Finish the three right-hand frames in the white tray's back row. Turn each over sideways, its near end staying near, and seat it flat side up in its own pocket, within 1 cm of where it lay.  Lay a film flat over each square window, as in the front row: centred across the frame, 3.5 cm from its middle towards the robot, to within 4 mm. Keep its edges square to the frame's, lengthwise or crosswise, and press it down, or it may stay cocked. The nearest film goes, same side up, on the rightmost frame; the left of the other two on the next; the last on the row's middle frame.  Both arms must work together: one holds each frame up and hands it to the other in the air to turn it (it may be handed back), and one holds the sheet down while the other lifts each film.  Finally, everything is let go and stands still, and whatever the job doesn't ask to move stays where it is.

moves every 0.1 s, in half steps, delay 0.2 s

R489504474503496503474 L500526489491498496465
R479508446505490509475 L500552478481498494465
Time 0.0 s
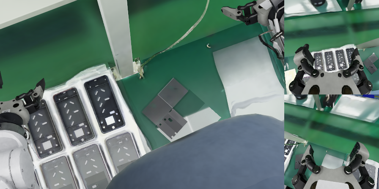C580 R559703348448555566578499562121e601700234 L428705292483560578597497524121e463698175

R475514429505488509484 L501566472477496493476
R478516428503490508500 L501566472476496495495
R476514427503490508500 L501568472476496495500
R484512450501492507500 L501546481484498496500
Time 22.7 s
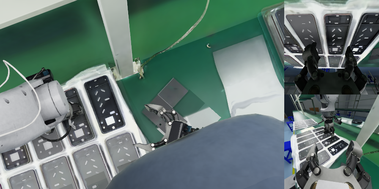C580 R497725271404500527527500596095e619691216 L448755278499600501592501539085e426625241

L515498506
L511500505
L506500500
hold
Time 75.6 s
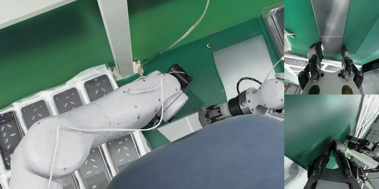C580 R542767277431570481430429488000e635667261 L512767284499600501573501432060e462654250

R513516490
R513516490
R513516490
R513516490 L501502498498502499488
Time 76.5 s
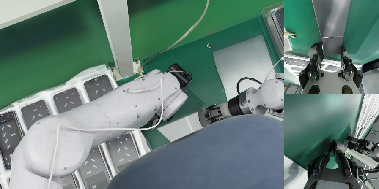C580 R542767277431570481430429488000e635667261 L512767285499600500573501432053e462653250

R513516490 L501498498508500508490
R513516490 L502496496510500508490
R513516490 L501496498510502508490e499508497
R513516490 L501492498504502506490e495508496
R513516490 L501488498
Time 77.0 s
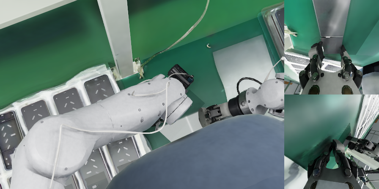C580 R542767277431570481430429488000e635667261 L512766285495600506573508432052e462653250

R513516490 L500474500
R513516490 L499462502
R513516490 L478458491501486498506
R513516490 L456458475501470498500
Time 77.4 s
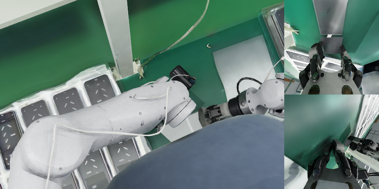C580 R542767277431570481430429488000e635667261 L512763284493600506572509432052e460653250

R513516490 L460470477501476498500
R513516490 L463474474500476496500e437496485
R513516490 L453474468500468496500e426500476
R513516490 L461484475499476497500
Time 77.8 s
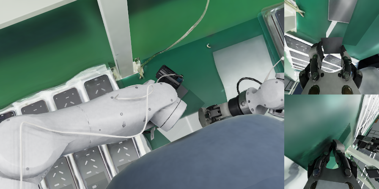C580 R542767277431570481430429488000e635667261 L505757280493600506583509445053e450649249

R513516490 L466488473499476497500
R513516490 L454490466500466496500
R513516490 L436494465500462496500
R513516490 L438496468500462496500
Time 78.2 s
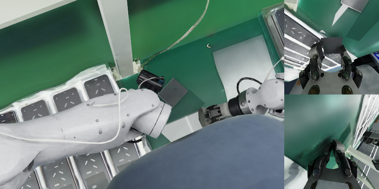C580 R542767277431570481430429488000e635667261 L497753274494600505592508463053e439649245

R513516490 L436498478500462496500
R513516490 L432502487500462496500
R513516490 L454502496499474497500
R513516490 L455504499499476497500
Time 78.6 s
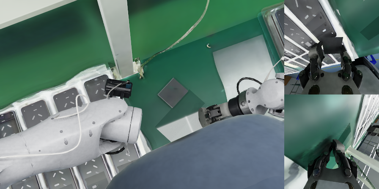C580 R542767277431570481430429488000e635667261 L483753269495600503599505489053e425651235

R513516490 L442504504502470496500
R513516490 L446504504501474498500
R513516490 L453504504501476498500e478496476
R513516490 L452504506501474498500e479494476
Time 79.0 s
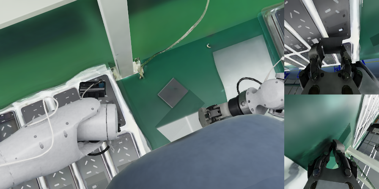C580 R542767277431570481430429488000e635667261 L473754269496600502600503508053e418652228

R513516490 L443506507500474500500
R513516490 L468502504500486500500
R513516490 L475502503500488500500
R513516490 L475500503501486498500
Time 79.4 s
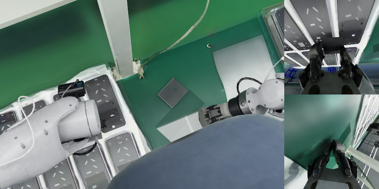C580 R542767277431570481430429488000e635667261 L464756270497600502597502524053e414652223

R513516490 L472502504501486498500
R513516490 L477502503500490500500
R513516490 L483500504500492500500e496488500
R513516490 L483500504500492500500e495486502
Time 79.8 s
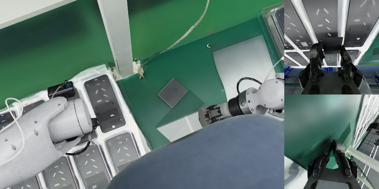C580 R542767277431570481430429488000e635667261 L459756270498600502595502531053e412652220

R513516490 L481498505500492500500
R513516490 L483500504500492500500
R513516490 L485500505501494498500
R513516490 L492500503
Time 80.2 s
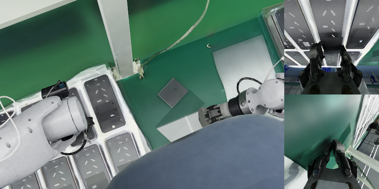C580 R542767277431570481430429488000e635667261 L456757270498600501593502536053e412651220

R513516490 L495498502
R513516490
R513516490
R513516490
